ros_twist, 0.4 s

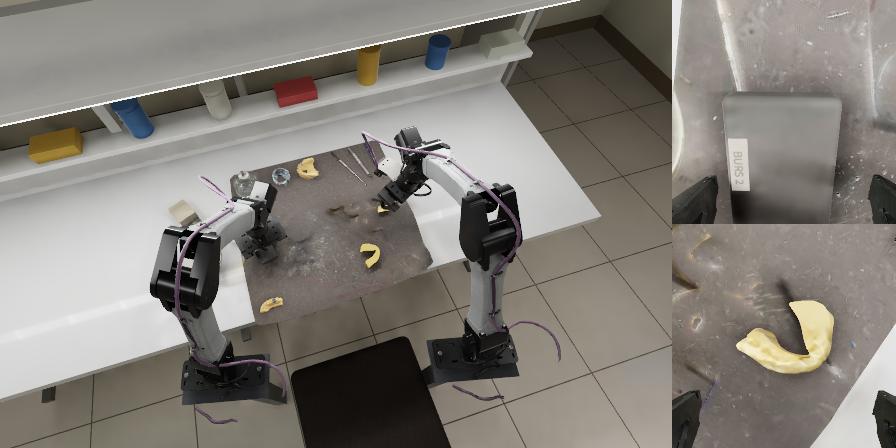R 434 -170 81, 16 21 -96, 68 -73 -5, 90. L 338 218 28, 13 6 -99, 46 -89 0, 76. Camera -122 27 980, 47 -2 -88, -8 -100 -2

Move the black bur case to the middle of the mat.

right_twist: {linear: {x: 0.000, y: 0.003, z: -0.002}, angular: {x: 0.00, y: 0.00, z: 0.01}}
right_gripper: {position: 0.090}
left_twist: {linear: {x: 0.002, y: 0.000, z: 0.001}, angular: {x: 0.00, y: -0.01, z: 0.00}}
left_gripper: {position: 0.070}
